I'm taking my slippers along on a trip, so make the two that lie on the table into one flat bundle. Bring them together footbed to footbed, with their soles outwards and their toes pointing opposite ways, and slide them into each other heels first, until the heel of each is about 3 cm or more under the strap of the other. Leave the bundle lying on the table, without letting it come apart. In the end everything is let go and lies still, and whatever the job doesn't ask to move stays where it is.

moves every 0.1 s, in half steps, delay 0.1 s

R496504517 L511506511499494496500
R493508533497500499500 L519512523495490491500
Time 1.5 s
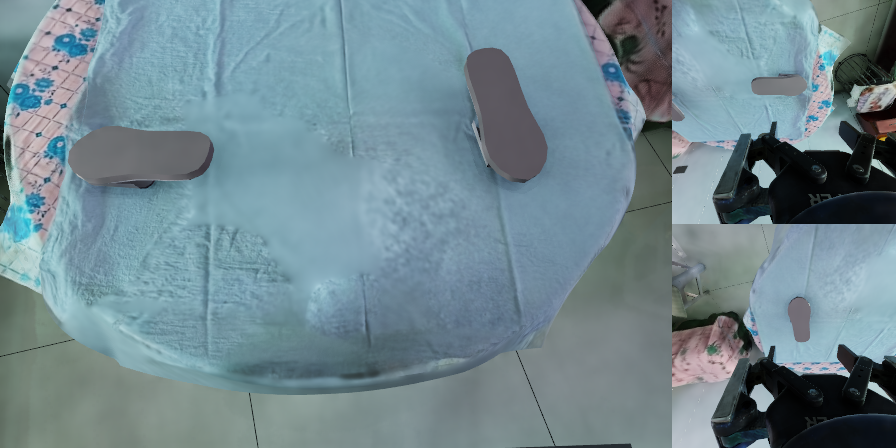C564 R589579324498587549400501494088e582536176 L409578319499588547400500498088e427535171

R487516561496498500500 L533524537491480486500
R481524584493498498500 L543530550488474481500
R477524592491498499500 L542528555488472481500
R476528599489498500500 L541528557488470479500
R474528606489498500500 L538526556487468477500
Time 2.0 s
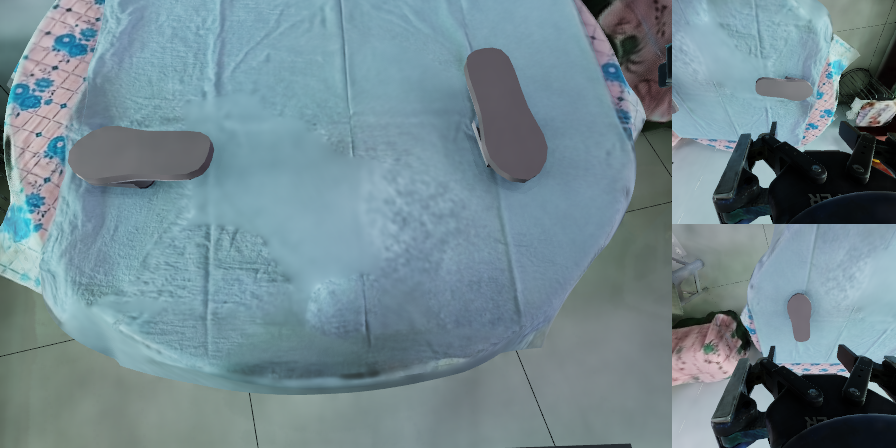C564 R587583333499588548400503492088e583529183 L415584323500591542401506486088e428530176

R475526597490498502500 L533522552488470479500
R473528598490500502500 L532524550487468482500
R472530601490500502500 L530526551487466482500
R473528592493500503500 L529522549488468481500
R472532594493500503500 L529526549487468482500
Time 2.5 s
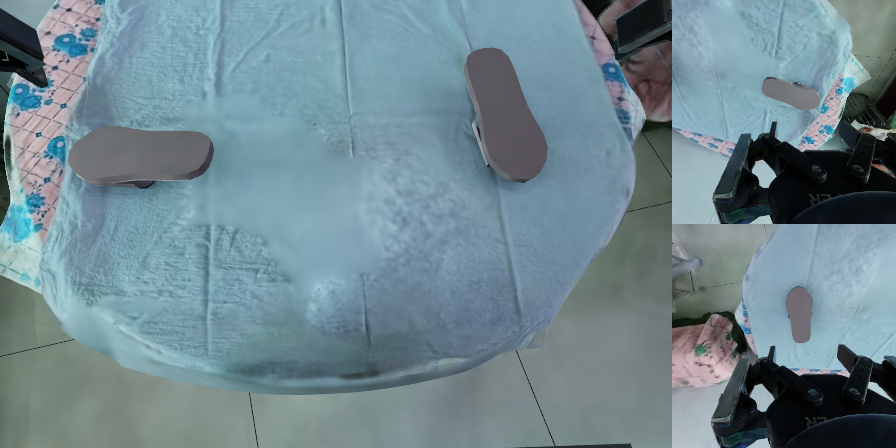C564 R584589348499590543401504489088e583517202 L421591330503594534407515467088e429522187

R471536597491500504500 L529528549487468482500
R473534592491500504500 L529526547487470483500
R472538594491498504500 L529528549487468483500
R473542598491498504500 L531532548487466482500
R475540591493498503500 L528528545487468483500
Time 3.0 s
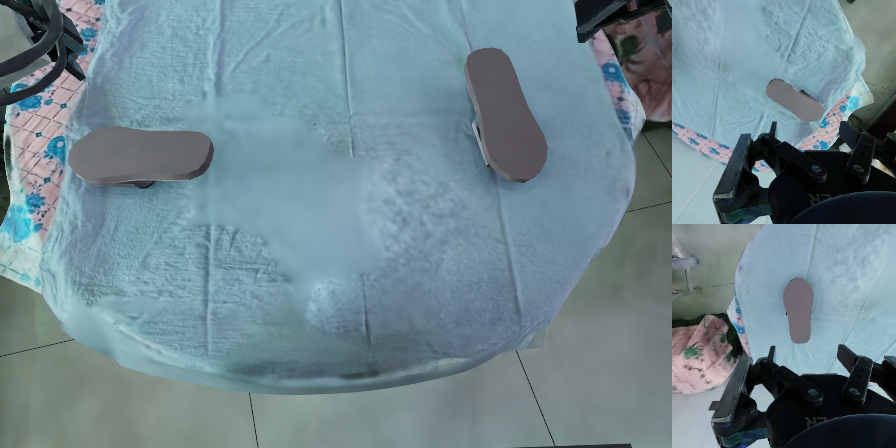C564 R581596361499593538401504487088e582511221 L426598335506596527416520450088e430516199

R475544593493498503500 L529532547485466484500
R476546595493496503500 L529534549485464484500
R476542588493496503500 L529532547486466486500
R477546590493494503500 L529536547486466486500
R478550594492494501500 L531538548485466484500
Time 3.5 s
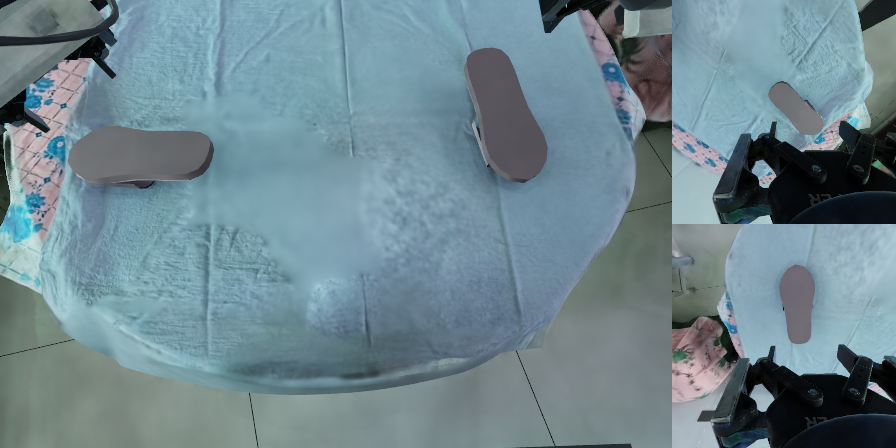C564 R578605374498595532401503486088e580510240 L430606340509598519429520432088e430512211

R480546587492494501500 L528534545486468486500
R478550590493494503500 L529538547484466487500
R477554590491494504500 L531542548484464487500
R478550583493494503500 L530538546484466487500
R478556583490494502500 L530544546484466487500
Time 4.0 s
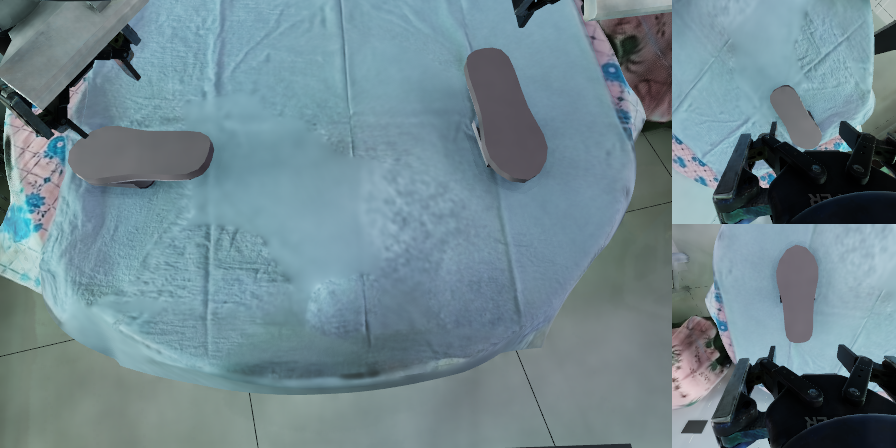C564 R575616389498596527401503483088e578514260 L435615345512599511447515417088e430510225

R476560584490494502500 L531548548485466489500
R477554575491494504500 L530544544485468489500
R476558578491494504500 L530550546485466489500
R478562577491494504500 L530556546483464489500
R480558570491494504500 L530552544484466491500
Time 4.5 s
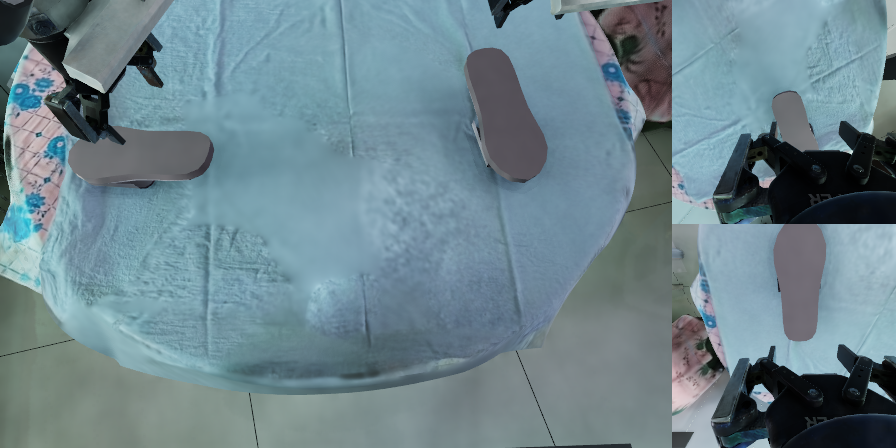C564 R573626399498597523402502481088e575520274 L439624349515599504463509408088e428510237

R480556565493494503500 L529554542485468493500
R483550558493496503500 L525550542487472494500
R484542549495496504500 L519546540490476495500
R486534542495496504500 L515538535492480497500
R488526535495496504500 L511532530493484498500
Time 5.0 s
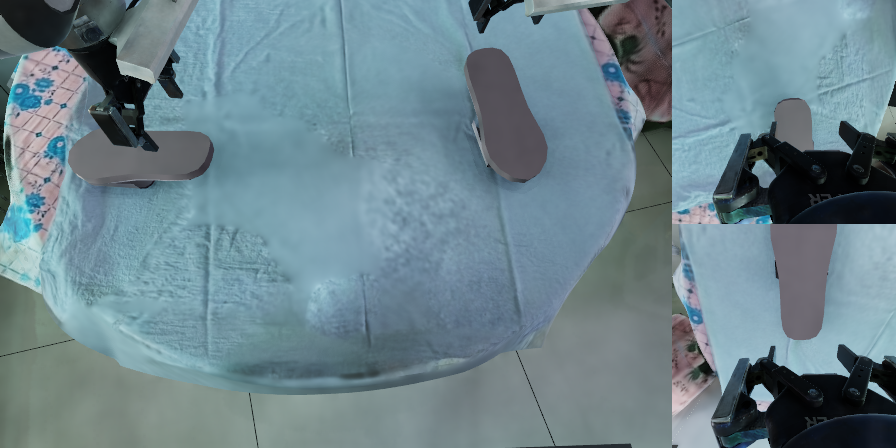C564 R571636408498598519402502479088e574527286 L443634354519598497480501402088e426512250

R490516525496496506500 L509518524496488500500
R491512521498498505500 L509514522498492501500
R492510518 L506512521
R491510516 L505512519
R492512518 L505514519
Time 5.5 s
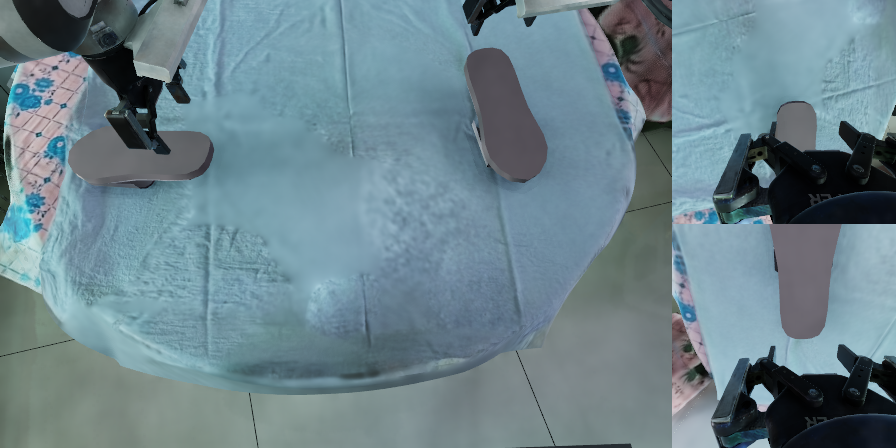C564 R570640411498598518402502478088e573531290 L445639356520598496485499401088e425514256

R492514518 L505516519
R492512518 L505514519
R493508515 L505508518
R493502515 L504504516
R492500514 L502500516
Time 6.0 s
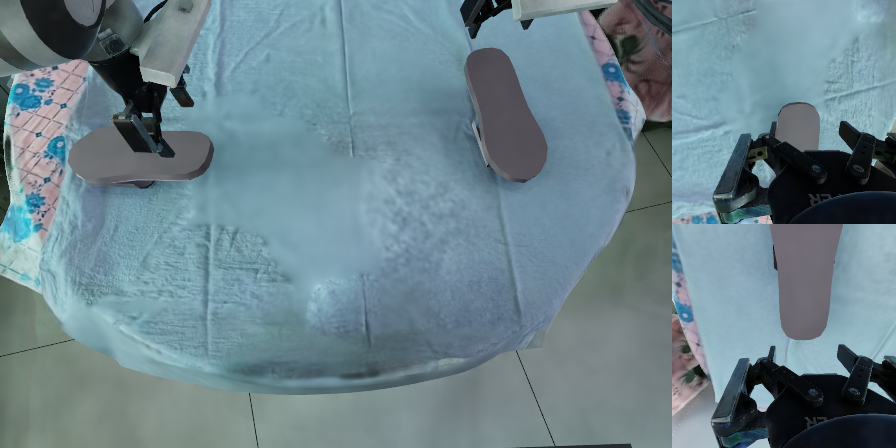C564 R570642412499598517402502478088e573532292 L445642356521598496485499401088e424514258

R494498513 L501498515
R494498511 L501498515
R495500510 L502498512
R498502507 L504500509
L502502506
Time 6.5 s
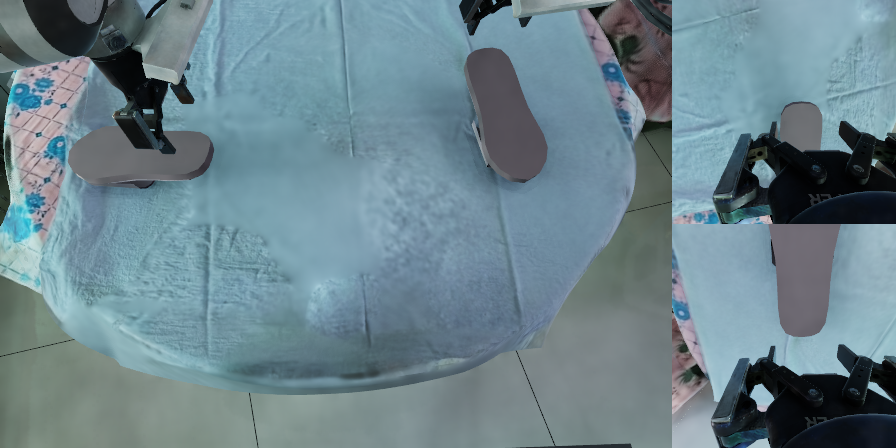C564 R569642413496598518402500478088e573533292 L445641358519598496486499401088e424515259

hold
hold
R499498496
R499498496
R499498496 L497498499
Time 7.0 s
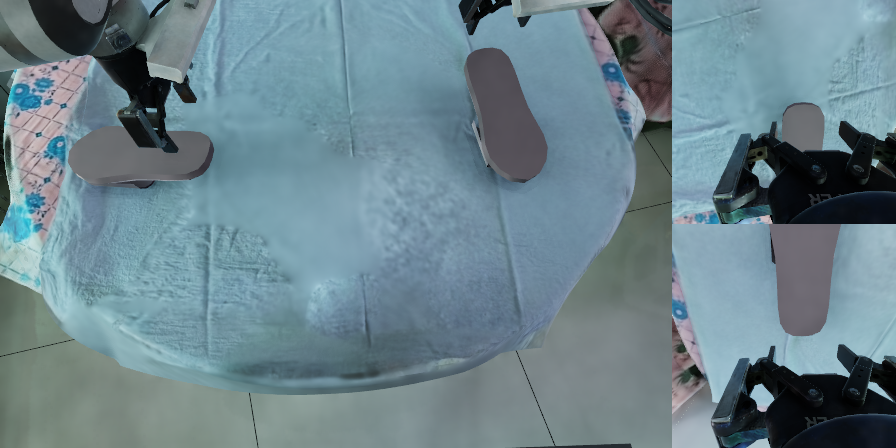C564 R569643414496598517402500478088e573534293 L445642358519598496486499401088e424515260

L497498499
L497498499
L497498499
L497498499
L497498499
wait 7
R498510505501500504500 L524514491497500499500
R497522514502498506500 L548530486
R498526516502498506500 L552534485496502500500
R497550527 L552558485
R498572539 L544578487
R497588542 L531590490
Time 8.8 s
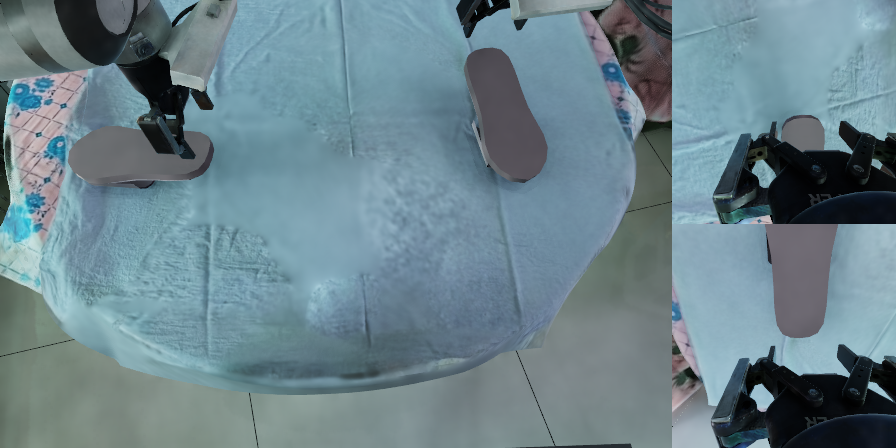C564 R568646413494598517403498477088e573535295 L453646357519598495484498401088e425516262

R497594544 L522596490
R501582532 L504580494
R505566518 L490564495
R510544498 L472544500
R513528482 L456528502
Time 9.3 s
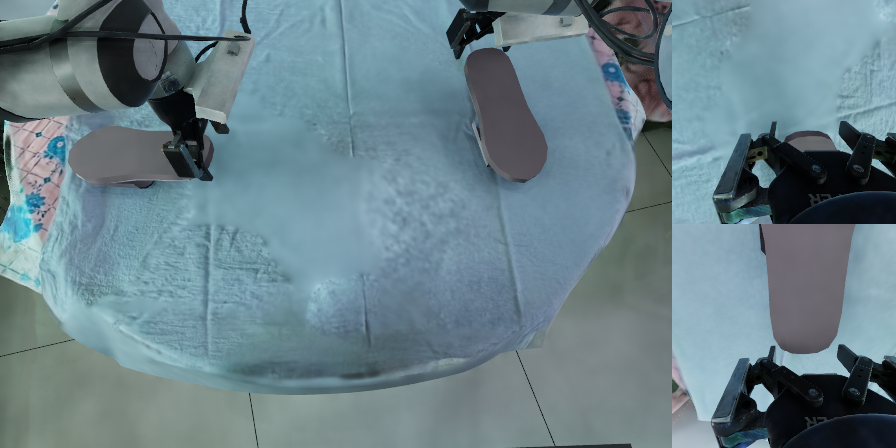C564 R567659415494598517403498477088e573540299 L454659356519598494485497401088e425520270

R515518462 L442520505
R516514447 L434518506
R517506432 L427518506
R518498423 L426518507
R518492418 L426518507
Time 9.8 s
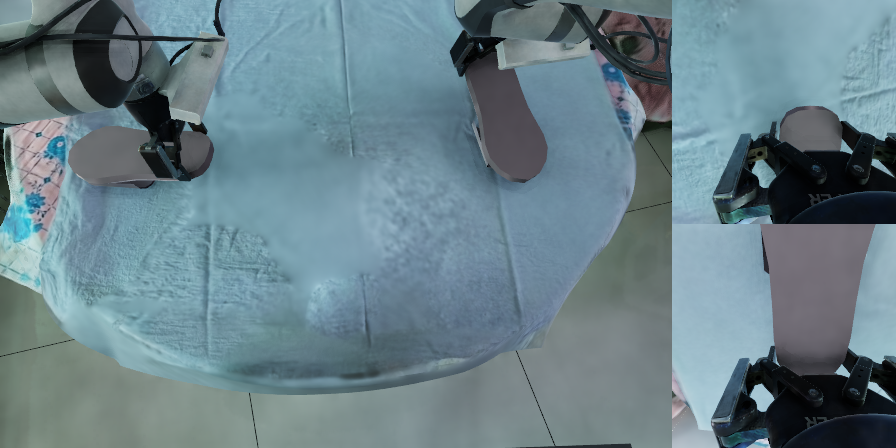C564 R570663409494598517403498477088e574539298 L444660358518598495487497401088e423520271

R518490418 L429516506
R514490435 L450514504
R512490442 L457512506
R511492449 L464512507
R509494456 L464512507
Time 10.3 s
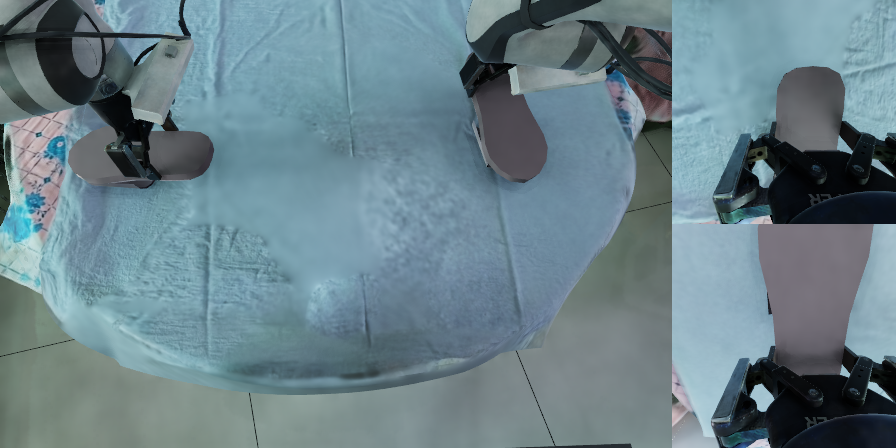C564 R572663397494598517403498477088e575532292 L433661359518598496487498401088e420521271

R507494463 L468512506
R507494467 L469512503
R506494470 L473512502497504497500
R506494472 L475512501497504497500
R507494474 L475512501497504497500
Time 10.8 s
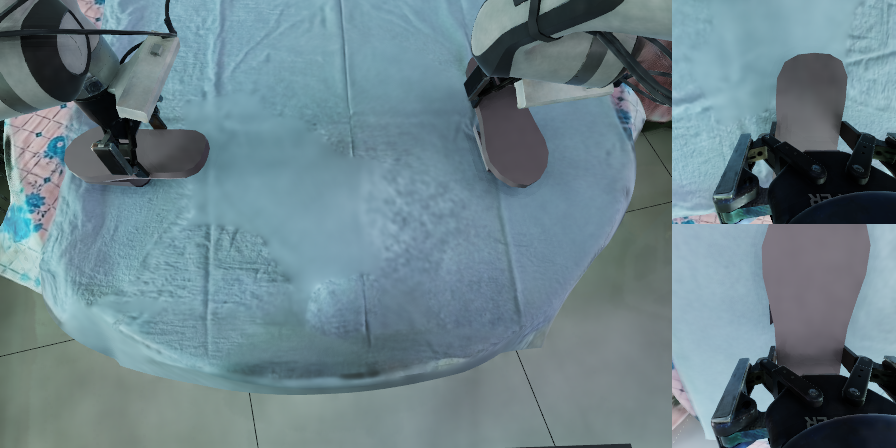C564 R573663392494598517403498477088e575530289 L428661360518598496487499401088e418521272

R507494474 L475512501496504495500
R506494476 L477512500496504495500
R504494481 L481510501496504495500
R504494488 L489510500496504495500
R503494492 L493510498496504495500
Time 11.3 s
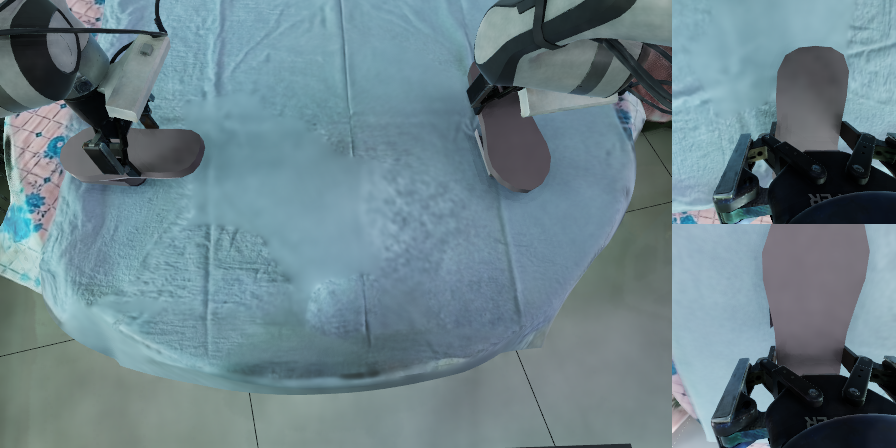C564 R574663388494598517403498477088e576528287 L425662360518598496487499401088e417522272

R502492495 L495510498496504495500
R502492495 L495510498496504495500
R500492496 L497508499
R503492497 L500506500
R501494497 L504504500
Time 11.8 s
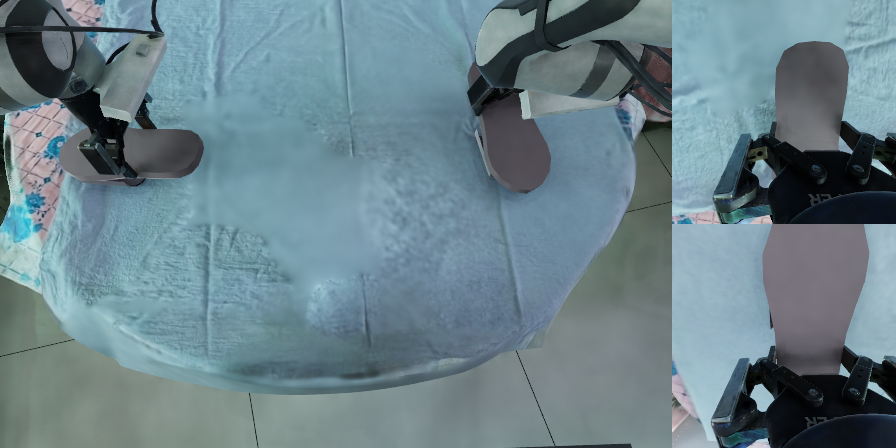C564 R574663388494598518403498477088e576528287 L423663360519598495485498401088e417522273

R501496497 L506502500
L508500499
L506498500
L506496500
L504496500
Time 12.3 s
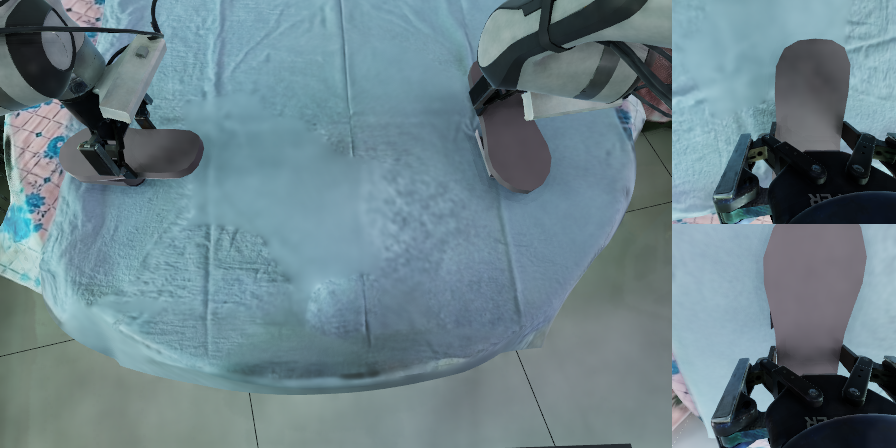C564 R574662387493598518403498477088e577527286 L423663360519598494485497401088e416523274

L504496499
L502496499
hold
hold
hold
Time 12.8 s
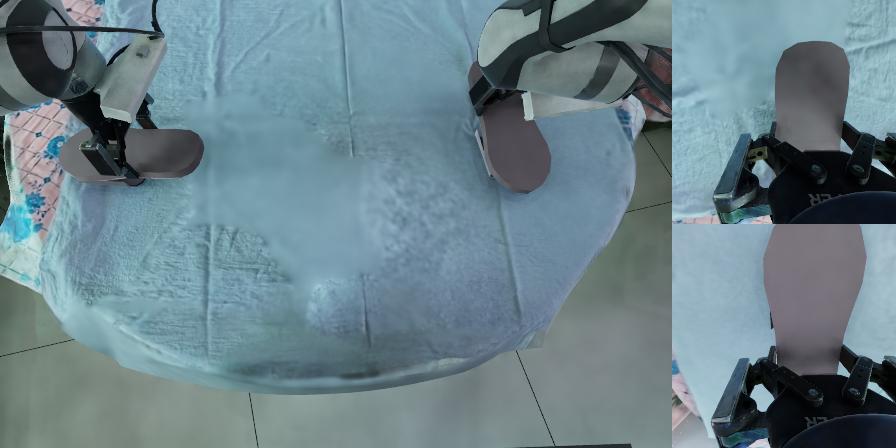C564 R574662387493598518403498477088e577527286 L424663360520598494485497401088e416523274

hold
hold
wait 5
R499502503500500500460 L499498498501500502460
R499502503500500500460 L499498498501500502460
R499502503500500500460 L499498498501500502460
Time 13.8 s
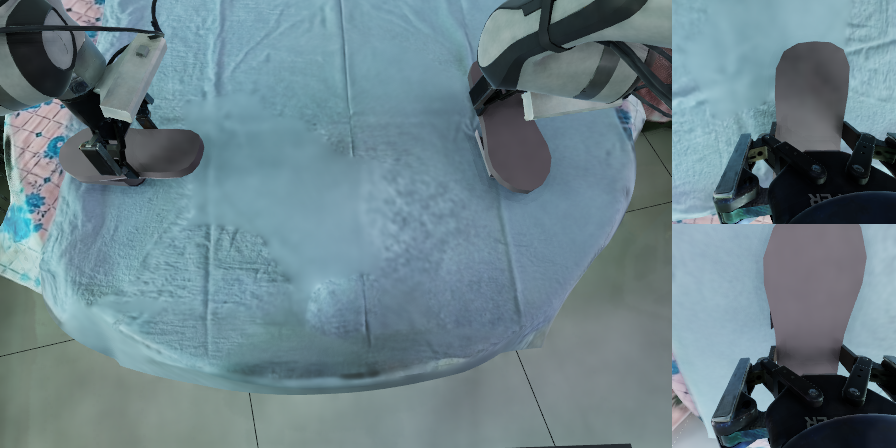C564 R574662388493598519403498477085e577527286 L424663360520598494485497401086e416523274

R502504499500500500460 L501502497501500502460
R501504502500500500460 L501504497501500502460
R501504502500500500460 L501504497501500502460
L501504497
hold
